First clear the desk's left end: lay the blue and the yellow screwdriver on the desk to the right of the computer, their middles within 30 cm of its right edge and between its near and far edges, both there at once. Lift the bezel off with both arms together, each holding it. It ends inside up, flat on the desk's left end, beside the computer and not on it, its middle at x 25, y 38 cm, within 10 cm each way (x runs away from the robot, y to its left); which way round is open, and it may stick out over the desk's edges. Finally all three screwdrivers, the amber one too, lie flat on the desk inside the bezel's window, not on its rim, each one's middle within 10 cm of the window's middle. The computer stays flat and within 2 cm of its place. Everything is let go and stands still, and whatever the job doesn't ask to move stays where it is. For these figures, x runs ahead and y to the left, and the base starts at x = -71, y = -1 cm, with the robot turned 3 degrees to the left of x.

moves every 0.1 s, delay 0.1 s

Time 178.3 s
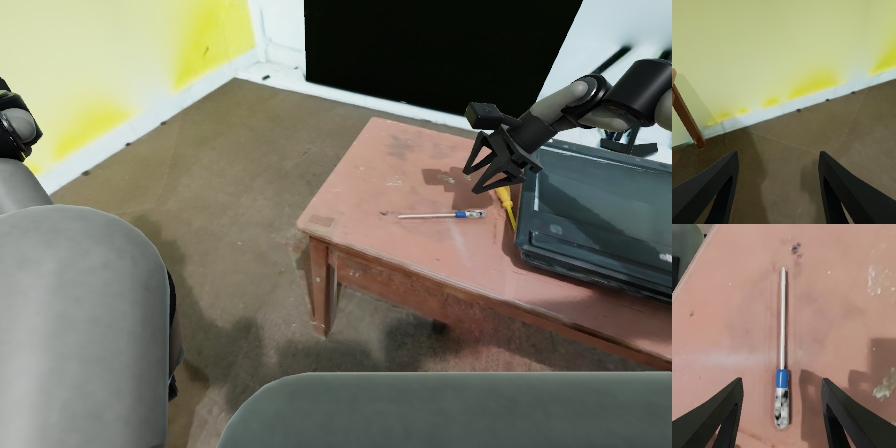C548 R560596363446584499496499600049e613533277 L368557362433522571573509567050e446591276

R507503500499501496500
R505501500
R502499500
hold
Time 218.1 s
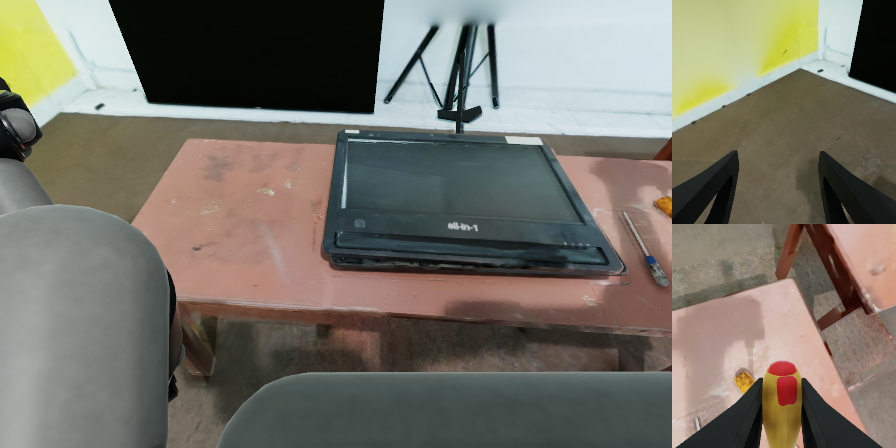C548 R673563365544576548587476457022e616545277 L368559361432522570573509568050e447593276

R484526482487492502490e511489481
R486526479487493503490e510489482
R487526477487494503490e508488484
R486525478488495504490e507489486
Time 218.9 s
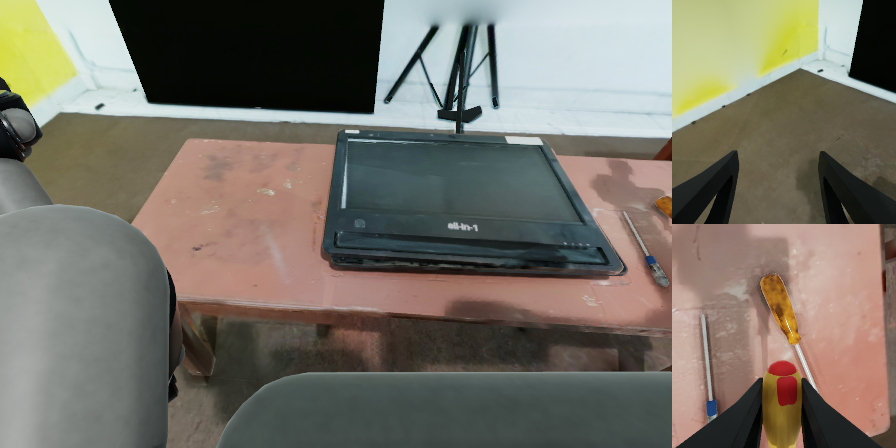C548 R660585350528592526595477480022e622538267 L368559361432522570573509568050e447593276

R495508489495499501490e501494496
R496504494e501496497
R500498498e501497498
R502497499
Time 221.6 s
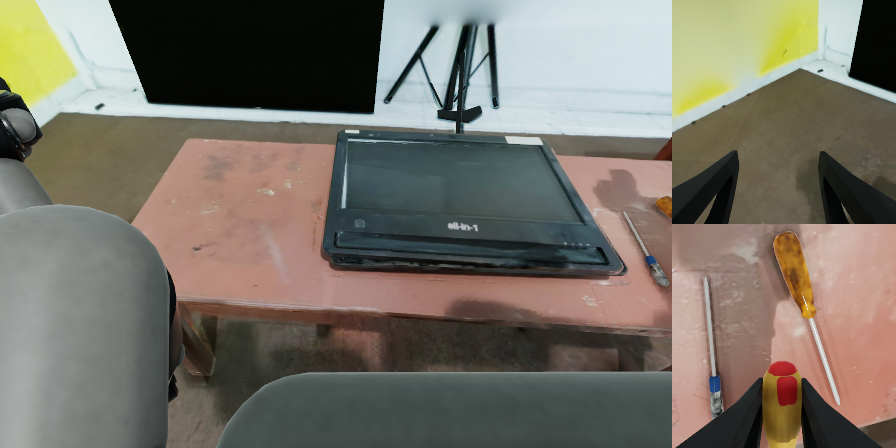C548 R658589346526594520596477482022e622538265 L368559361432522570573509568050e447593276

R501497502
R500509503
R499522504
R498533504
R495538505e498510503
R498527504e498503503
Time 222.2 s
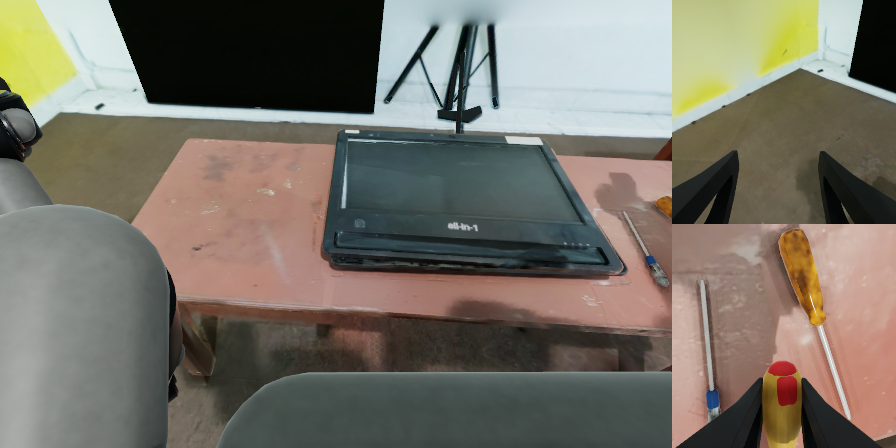C548 R658598347527594521596476483022e622541265 L368559361432522570573509568050e447593276

R499523503
R502518507
R502522503
R500524501
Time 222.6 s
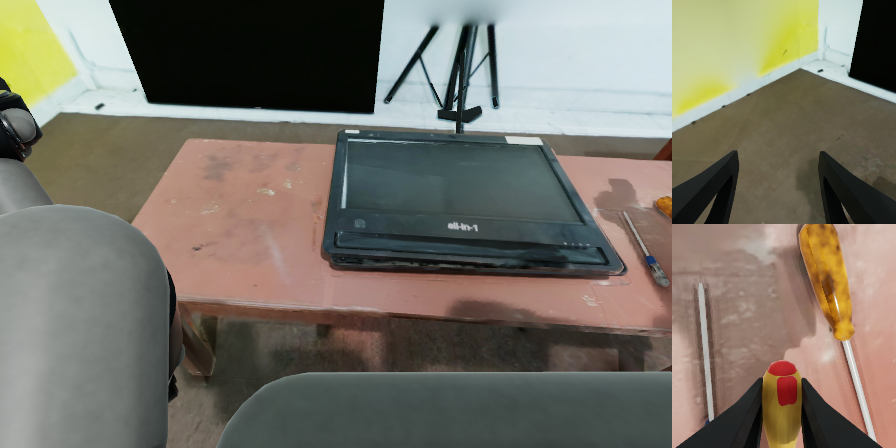C548 R656609348527594522596477483022e622544266 L368559361432522570573509568050e447593276

R501518500
R501513501
R501509501
R501508501
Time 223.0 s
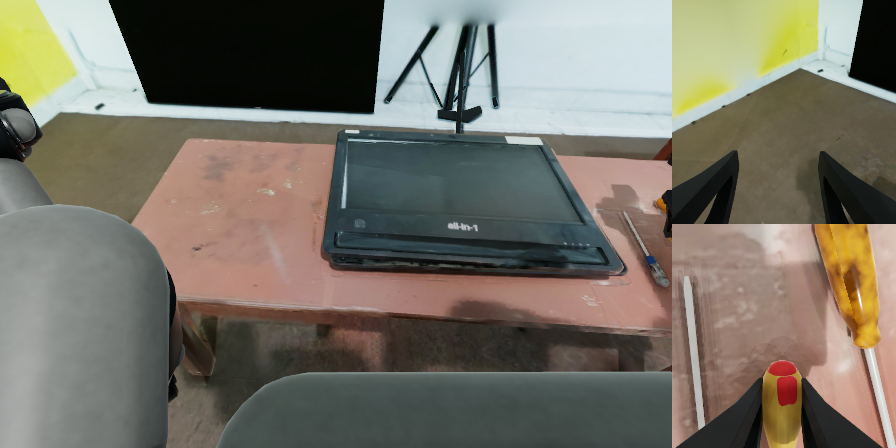C548 R657614348527594521596476483022e621547266 L368559361432522570573509568050e447593276

R501506501
R500505501
R500503502500500501523
R501501502500500500523
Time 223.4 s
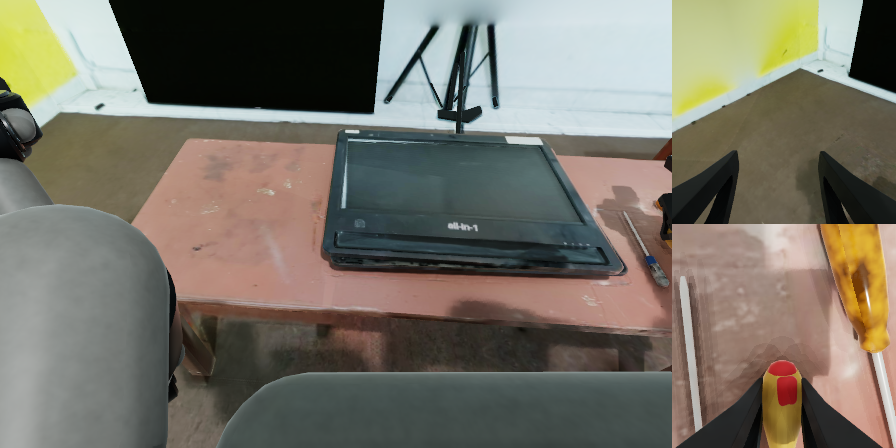C548 R657617348527594521596476483023e621548267 L368559361432522570573509568050e447593276

R500499501500500500520
R500497502
R500498502
R500498502
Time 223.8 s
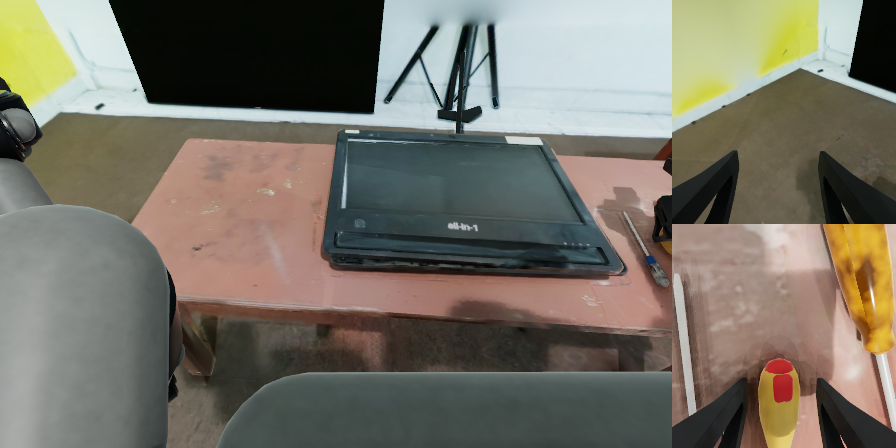C548 R657617348527594521596477483043e621549267 L368559361432522570573509568050e447593276

R500498502
R500488502
R500478502
R500466502
R502454503
R503449503e502468497
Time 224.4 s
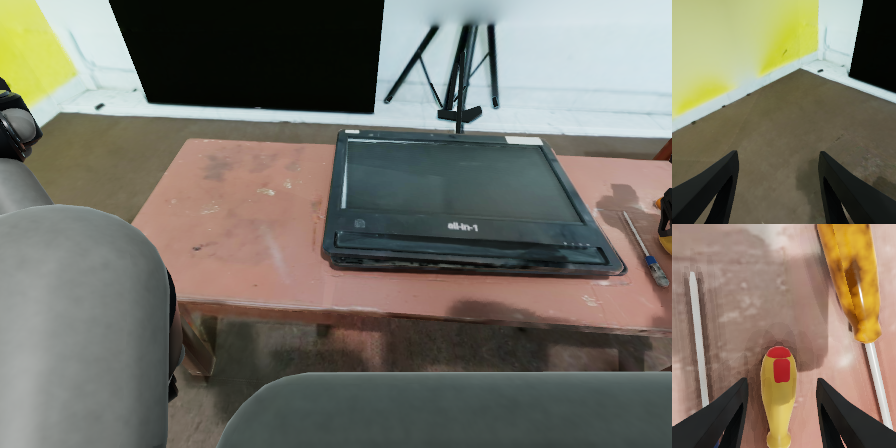C548 R656608348525595520596478483043e621544267 L368559361432522570573509568050e447593276

R502450502e501468498
R503458501
R503464501
R501476501
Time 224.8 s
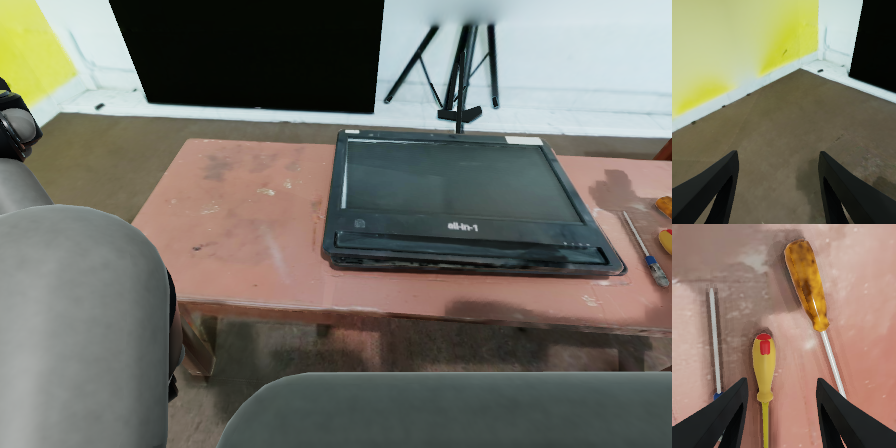C548 R656593349526594522596477483043e621535266 L368559361432522570573509568050e447593276

R501483500
R501491500e499488498
R502494500e499489499
R502496500
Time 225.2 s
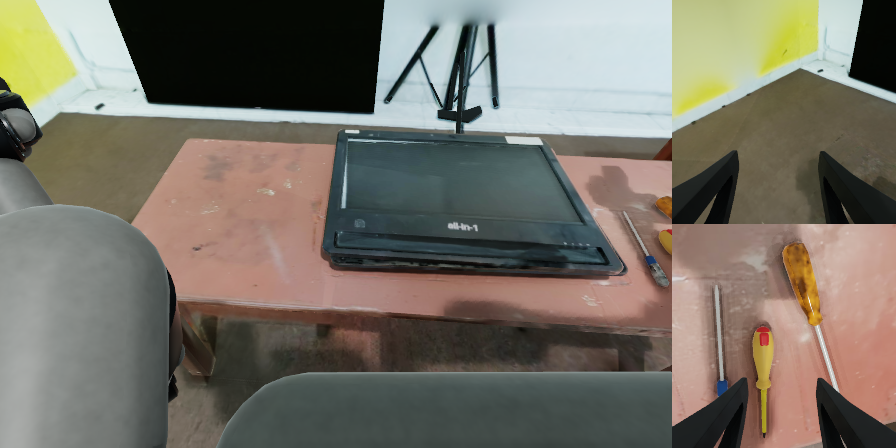C548 R656589348527594520596476484043e621532267 L368559361432522570573509568050e447593276

R501496501
R502497501
R501498501
R502498501
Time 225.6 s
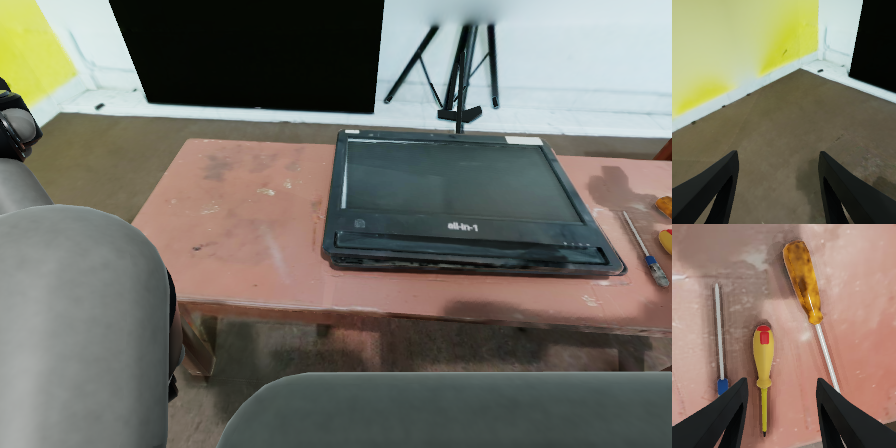C548 R656588348526594520596477484043e621531267 L368559361432522570573509568050e447593276

R502498501
R501498501
R501497501
R502498500
R502498500
R501498501
R502497501
R501497501
R501498501
R502498501
R501498501
R501498501
R501498501
R501498501
R501498501
R501498501
R501498501
R501498501
R501498503502500500500e500499500
R501498509503500500500e499502503
R501497517505500501500e497507509
R501497526507500501500e495511514
R495499535508499502500e492514519
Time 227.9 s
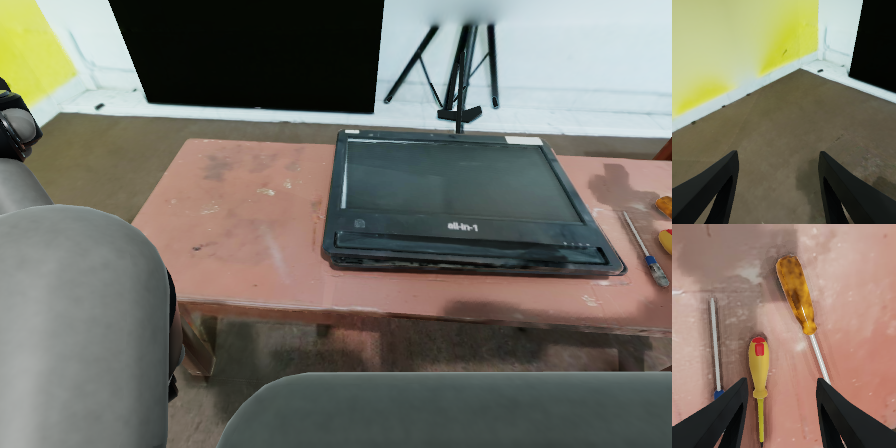C548 R658588352527593524596477482043e620533269 L368559361432522570573509568050e447593276

R492500540509499503500e489516524
R487500544510499504500e486517527
R482501545509499504500e483516529
R477503546508498505500e479514532
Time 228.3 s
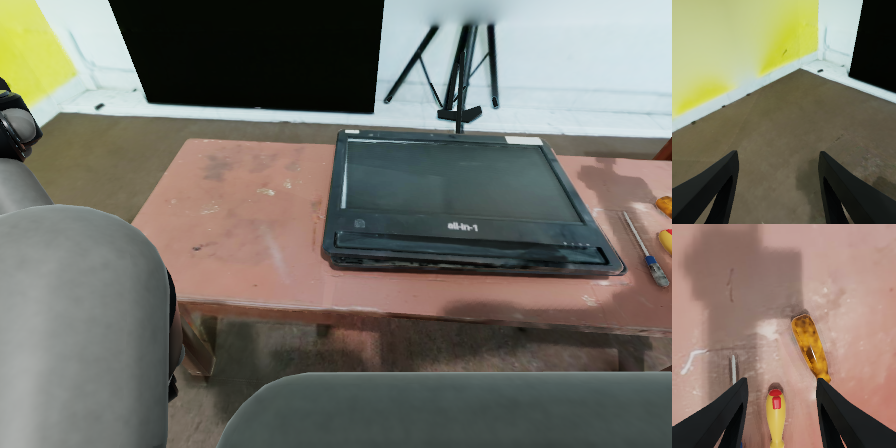C548 R656588367525590535596482479043e616539278 L368559361432522570573509568050e447593276

R470505546507497506500e475512533
R465506545506497506500e472509533
R459507543505496506500e470507532
R454508539503495506500e468504530
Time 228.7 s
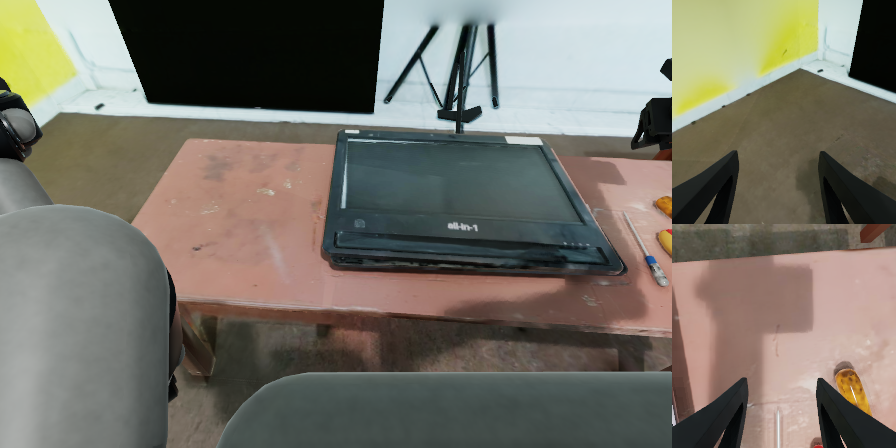C548 R646591384518588543598490480043e606544290 L368559361432522570573509568050e447593276

R452508534501495506500e468501527
R452507530501494505500e469499524
R454505526501494504500e473498519
R462504519500495503500e476497515
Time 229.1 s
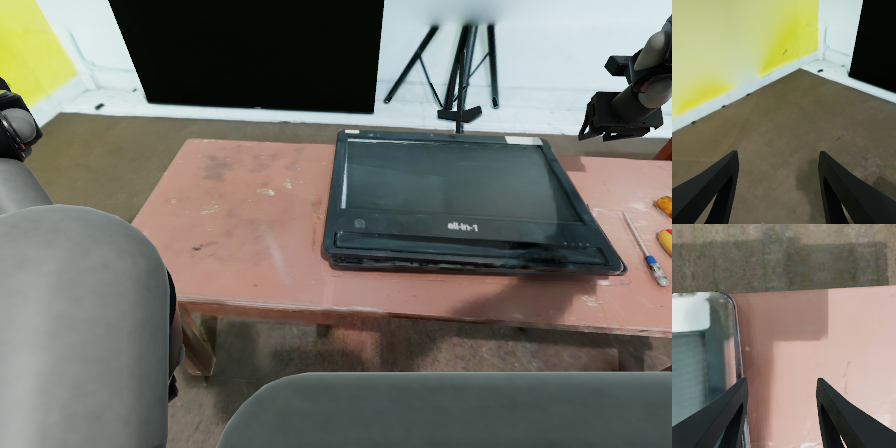C548 R627595397508589545599497488043e594545300 L368559361432522570573509568050e447593276

R471503513499496502500e481496512
R481500509500497502500e487496507
R490498505e494498503
R498498502
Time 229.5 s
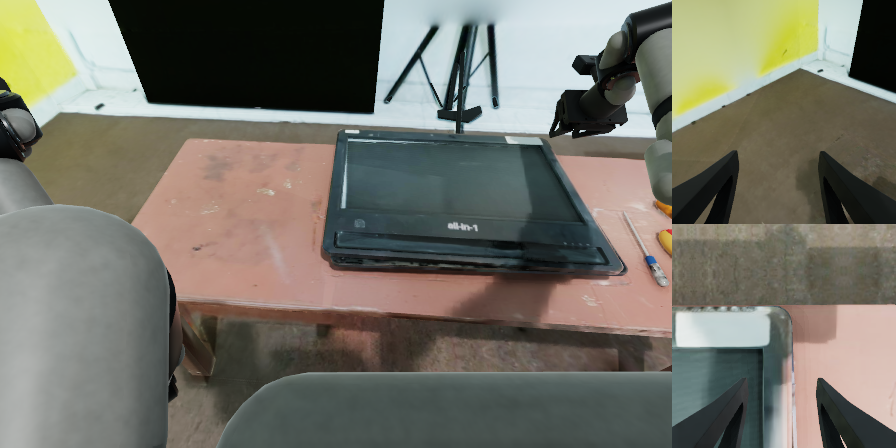C548 R619596400505589545600499491043e588545303 L368559361432522570573509568050e447593276

hold
hold
hold
R499498501
R499498501
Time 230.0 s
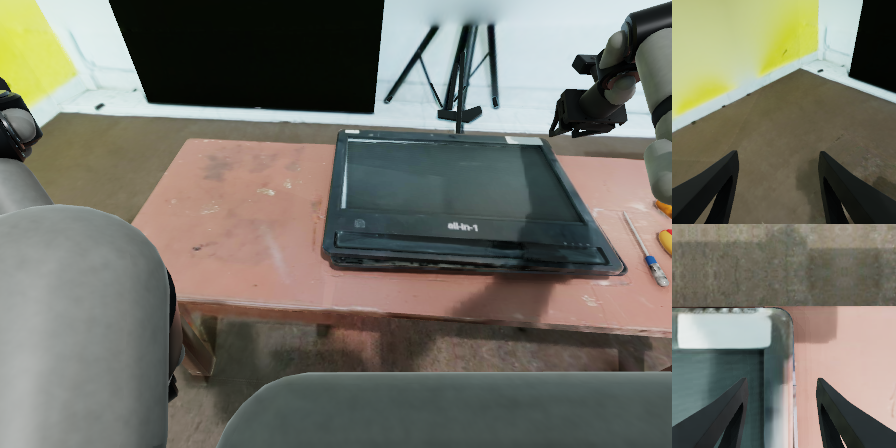C548 R619596400505589545600499491043e588545304 L368559361432522570573509568050e447593277

L504506506499501497500e503499503
L516526522497503491500e510497511
L537551544493507484500e521495521
L568567565488512479500e531490531
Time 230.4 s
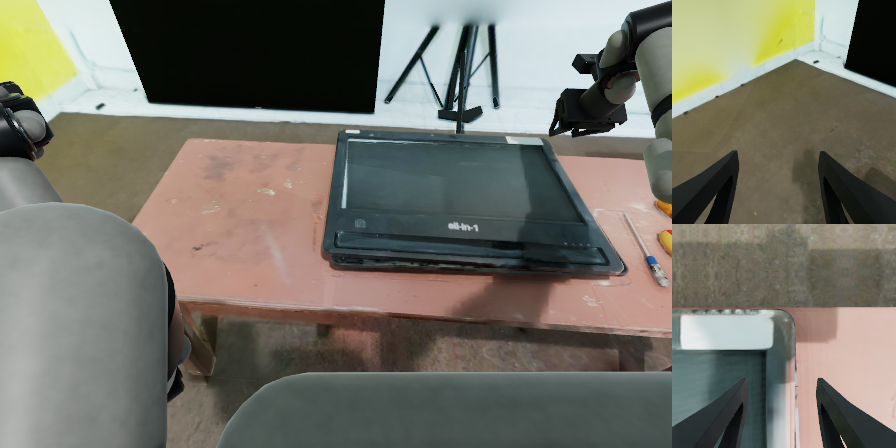C548 R619596401504589545600499491043e588544304 L372567367436529571575505566050e450592279

L599569576485516477500e539484537
L632558579484521479500e545477540
L587526546491513489500e529484524
L599514539490516492500e531479523
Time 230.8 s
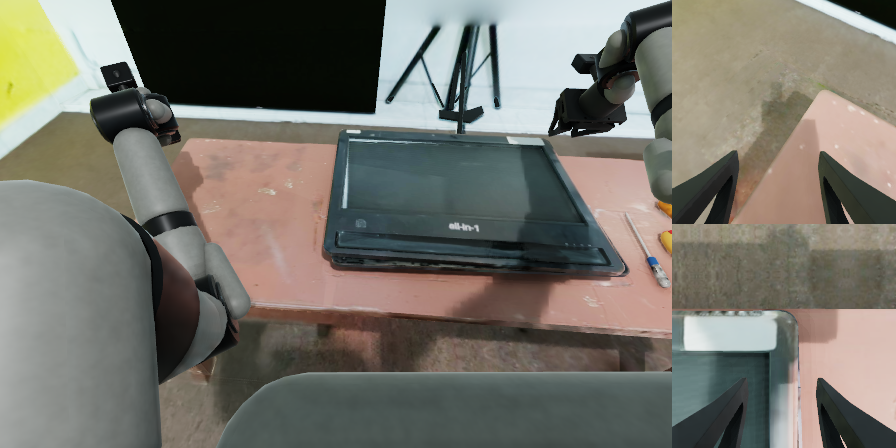C548 R619596401504589545600500491043e588544304 L421597400472561574591491541050e466585293

L632514538484521494500e539469528
L612507531490519494500e532476520
L607490519493518497500e532475516
L610490508489520504500e533468516
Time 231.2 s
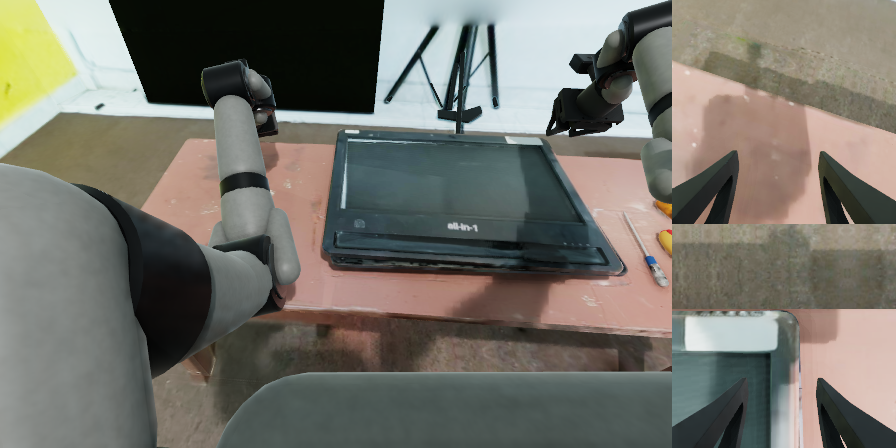C548 R619596401504589545600500491043e588545304 L459600410491574567597492522050e480576301

L636488502489525505500e540465514
L602476497495519505500e532470509
L554482495497511504500e518481505
L515495497498503503500e506491502
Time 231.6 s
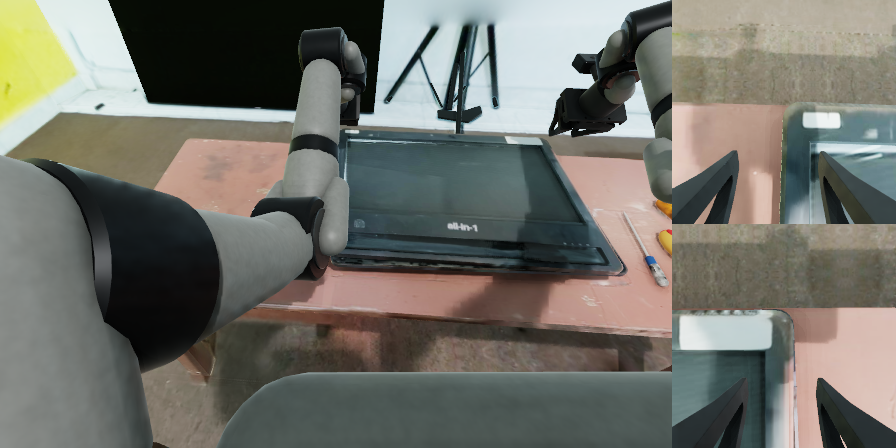C548 R620596400505589545600500491043e588544304 L504595410505581559600499493050e490567305

hold
L498501500
L498500500
L498500500
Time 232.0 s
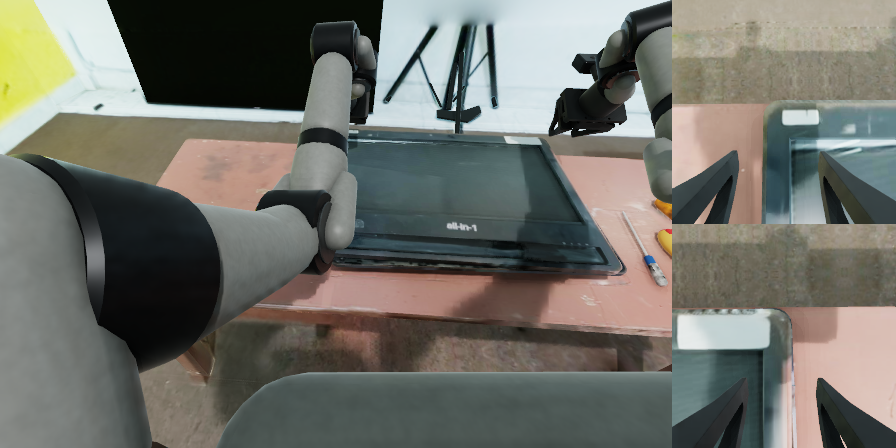C548 R619596401504589545600500491043e588544304 L504596409504581558600500493050e491566306

L498499500
L498500500
L498500500
L498500500
L498499500
L498499500
L498500500
hold
hold
L498500500
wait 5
R499502499500500500519 L499501499500500500512
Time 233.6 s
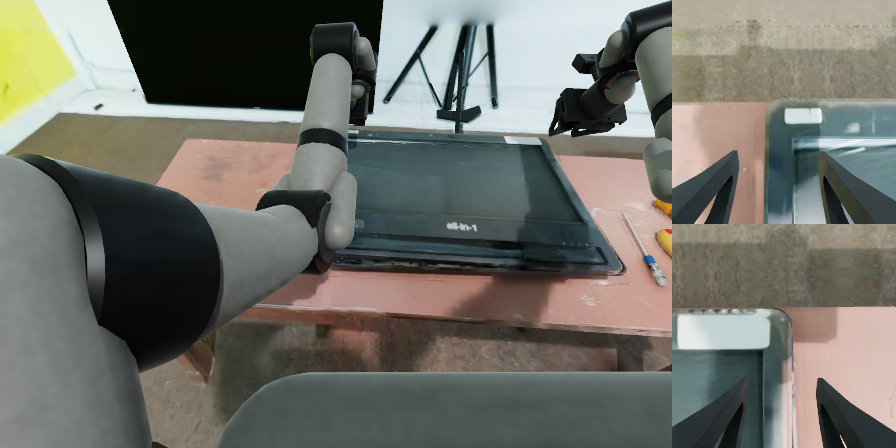C548 R619596401504589545600500491043e588545304 L503596409503582558600501493050e491566306

R499505499500500500519 L498504499500500500512
R498507500500500500511 L498506498500500500508
R499507499 L499508498
R499506500 L499508498e506507496
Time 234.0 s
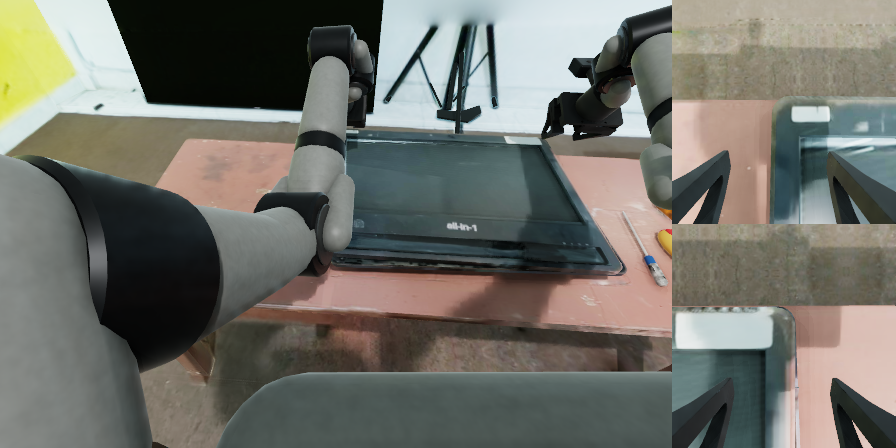C548 R619599401505589545600499492061e588546303 L502598409502582557600501494061e491567305

R499505500 L500506498e508506495
R499505499 L504506497
R498506500500499500500e501499499 L504507497
R499505500e501497499 L502507498500500498500
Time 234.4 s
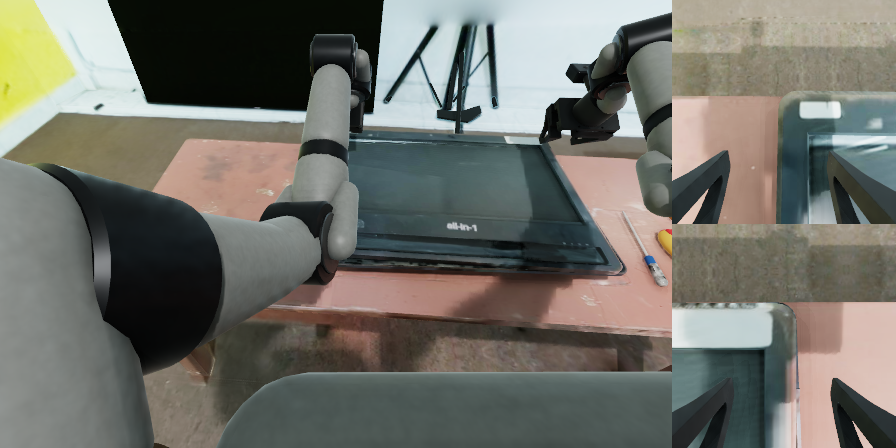C548 R618601401504589545600500492061e588548303 L501600409502582558600502495061e492569304

R500506500 L502507498
R505506498 L502507499
R503506498 L502506499
R502507499 L503506499
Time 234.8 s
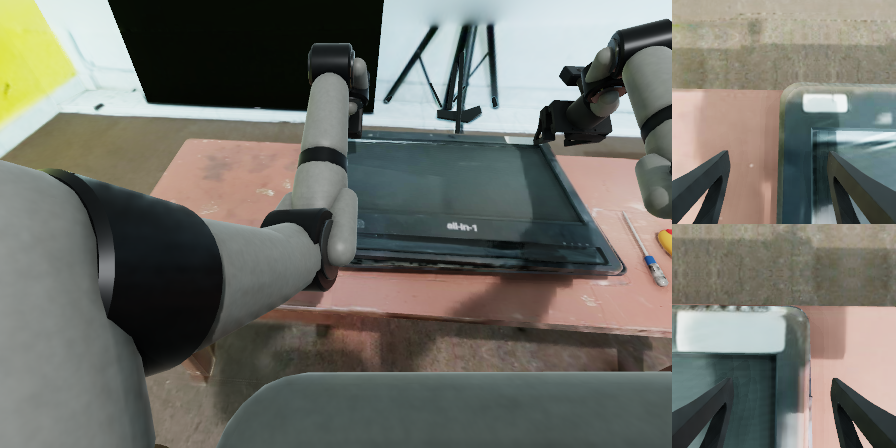C548 R616602401503589546600500493061e588548303 L500603408502582557600500495061e492571303

R502507500 L503506500
R501506500 L503506500
R501507499 L502506500
R502506499 L502507499
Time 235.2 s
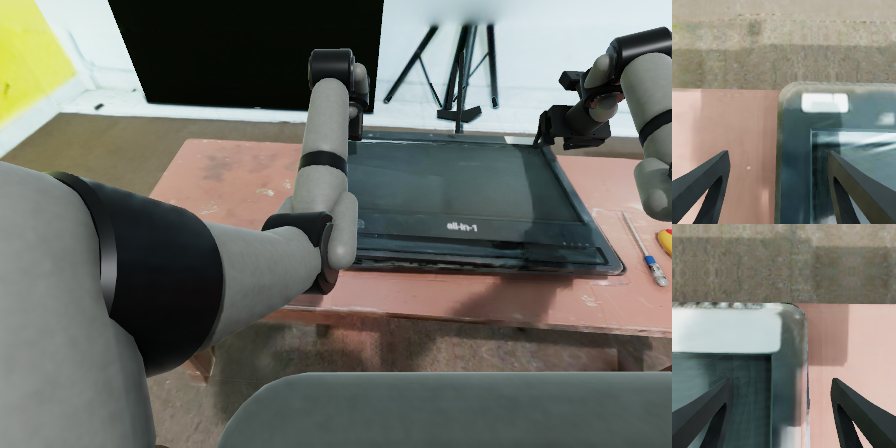C548 R617604401503589546600500493061e588549303 L501604408503581558600500495061e492572303

R501506499 L502507499e506501498
R501506499 L502507499e506501498
R501505500 L506505499
R501505500 L506503500
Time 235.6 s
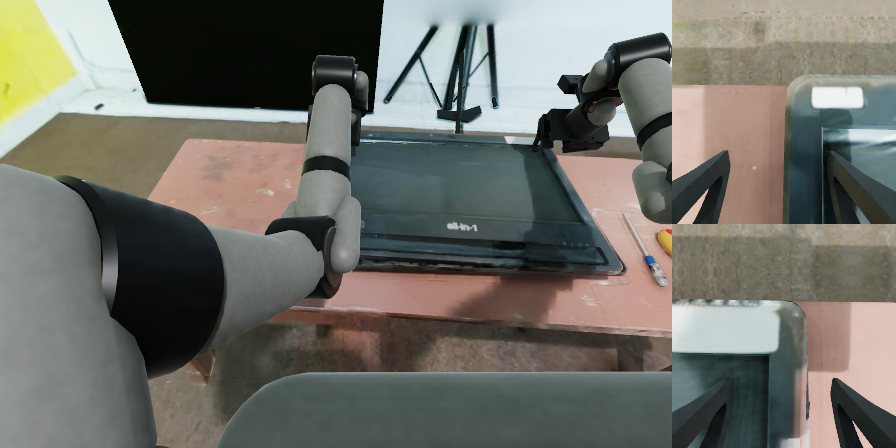C548 R617606401504589546600499493061e588550303 L499607408500582558600503495061e493572302

R500504500 L505504499
R499502500 L505504499
R500503500 L504504500
R501505499 L504504500
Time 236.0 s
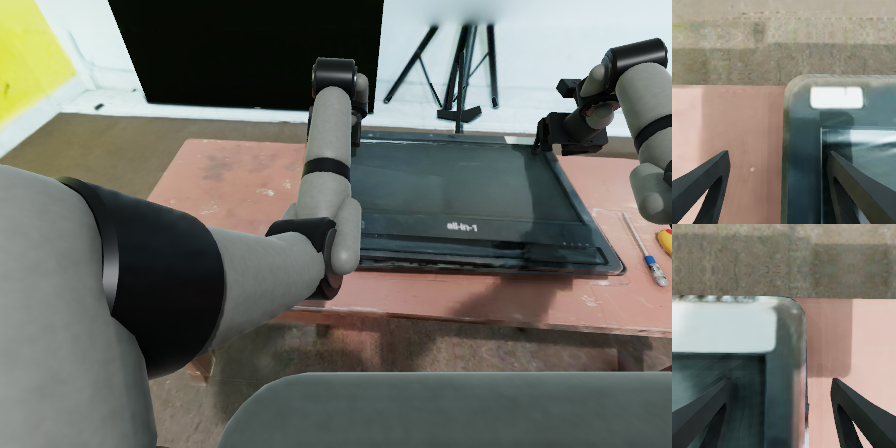C548 R618608400504589545600499493061e588550303 L500607408501581558600503495061e493573302

R500506499 L504505499
R500505500 L504506499
R500500500 L500500500500500500500
R500500500
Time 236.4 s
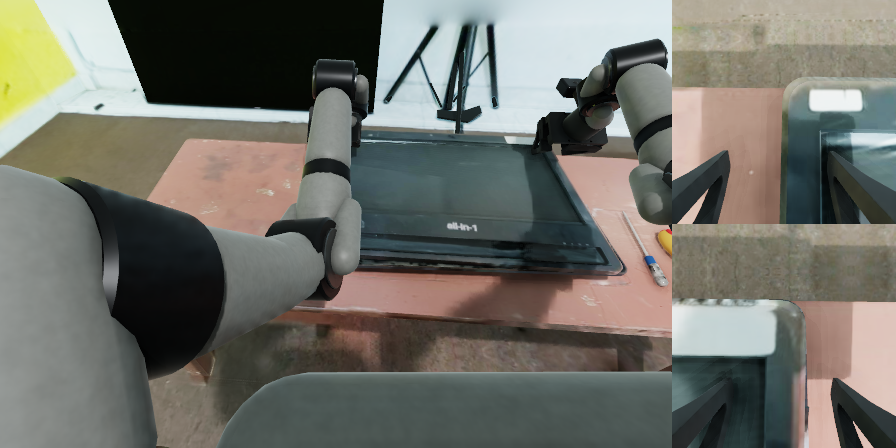C548 R618608401504589546600499493061e588550303 L500608408501581559600502495061e493573302

hold
L502501500
R500501500500500500460 L502501500500500499460
R500501500500500500460 L501502499500500499460
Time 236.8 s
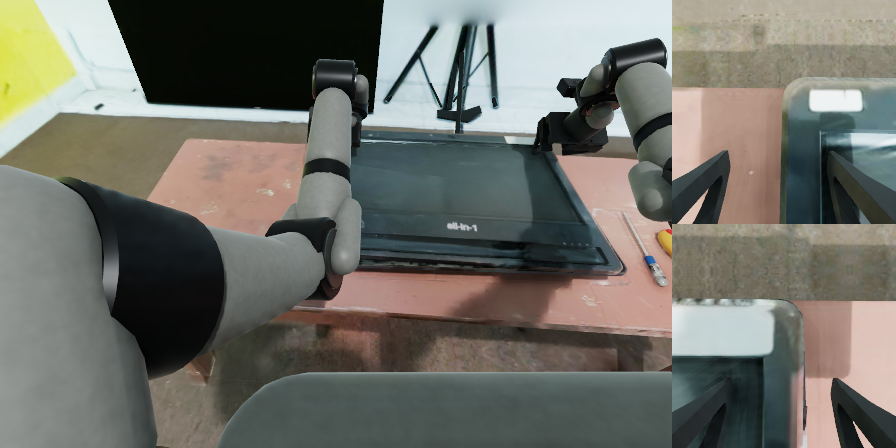C548 R618608401505589546600499493054e588549303 L500608408501581559600502495054e493573302

R500500500500500500460 L501501500500500500460
R502500499500500499473 L497501500500500501473
R503500499500500499476 L496500500500499501476
R502503498500501500476 L496500500500499501476
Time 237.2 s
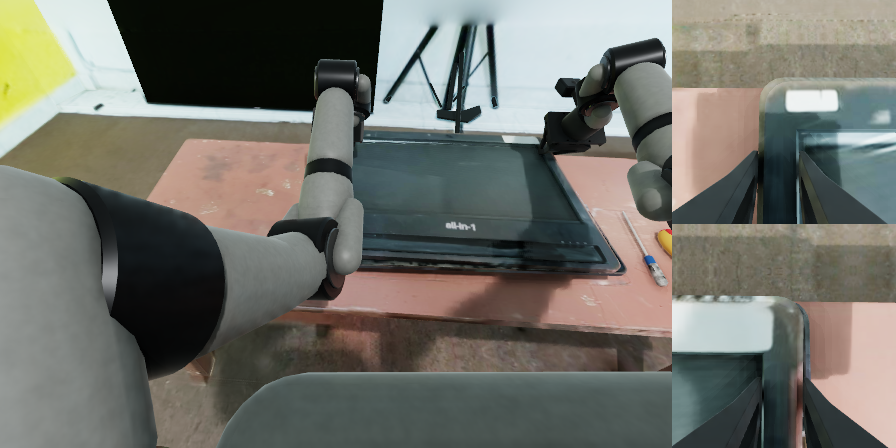C548 R617608401503589546600500493025e587549303 L502608408504581559600500494025e493573302

R501503498500501500476 L496500500500499501476
R501504498 L496500500
R501503498 L496500500
R500503498 L496501500
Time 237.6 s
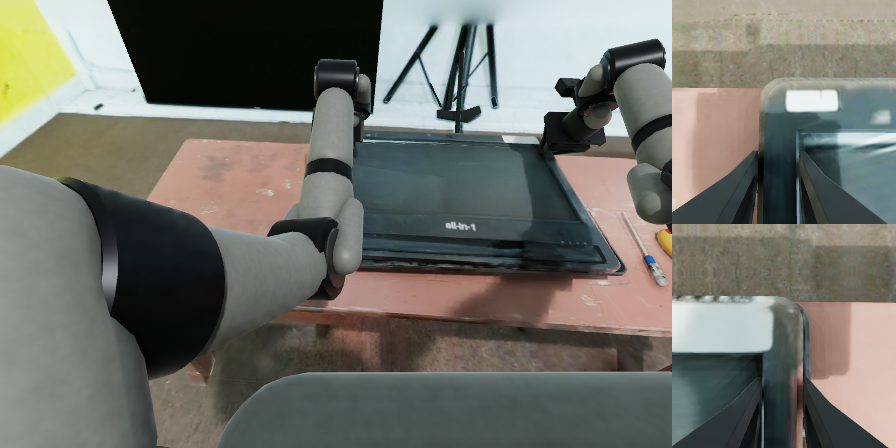C548 R617608401504589546600500493025e588550303 L502608408504581558600500494025e493573302

R501502499 L496500500
R501503498 L496500500
L496500500
L497500500
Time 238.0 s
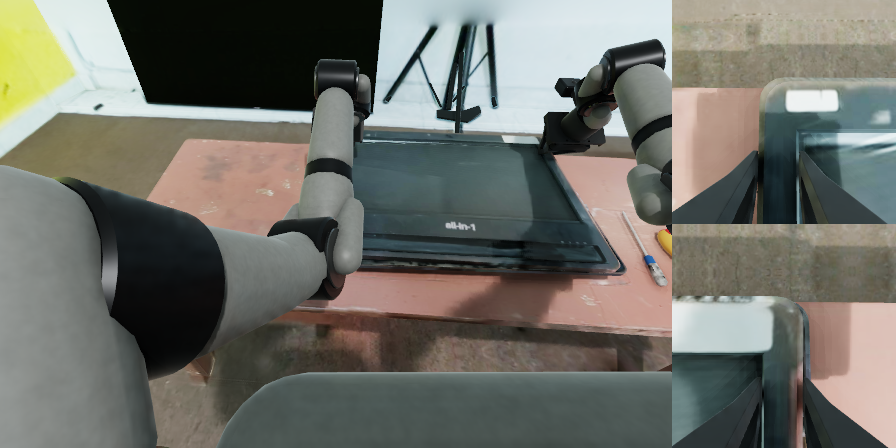C548 R617608401504588546600500493025e588550303 L502608408503581558600500494025e494572302

R501503498 L496500500
R501503498 L496500500
R500503498 L497499500
R501503498 L496500500
R501502498 L497498500
R501499498 L497496500
R501494499 L497492501
R501490500 L497490500
R501479502502500500490 L497479503503500501490
R502470504504500499490 L497470505505500500490
R500459507508500499490 L496459508509500500490
R500456506510500499490 L496455509511500500490
